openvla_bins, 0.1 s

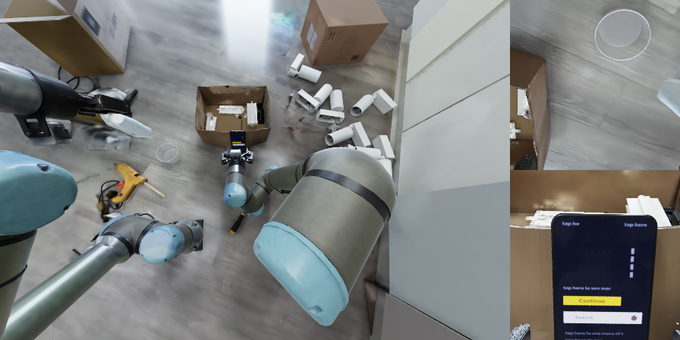R -85 -102 720, -6 -64 77, 100 -3 5, 87. L -395 -159 397, -8 -18 98, -99 7 -7, 87. Camera 771, 4 -29 -96

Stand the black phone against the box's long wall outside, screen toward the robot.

128 130 124 128 128 128 255 128 128 128 128 128 128 255
